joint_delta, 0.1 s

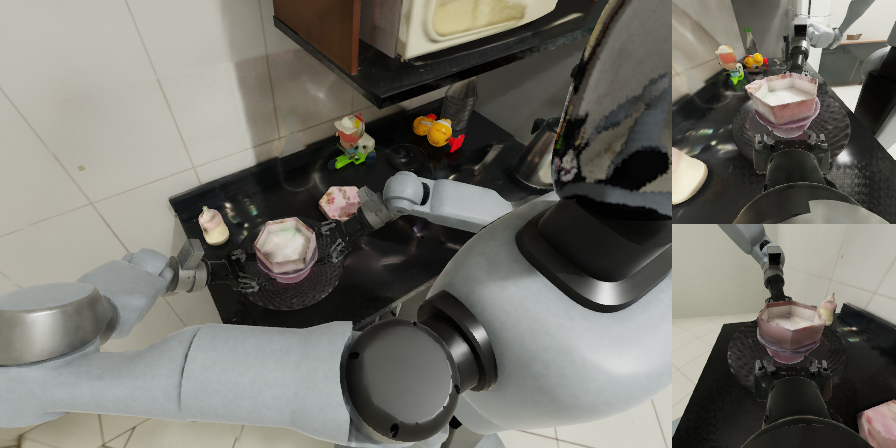R joints -40 61 -20 101 16 -34 -36, 434 105 47, 23 80 -55, 97 -25 4, 71. L joints 152 31 -69 -75 -65 -31 54, 450 215 45, 0 -82 -57, -100 3 -4, 70. Camera -54 318 811, 55 -33 -77, -52 -86 0

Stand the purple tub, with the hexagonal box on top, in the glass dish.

R515497472511499483519498 L481493509462541517459499
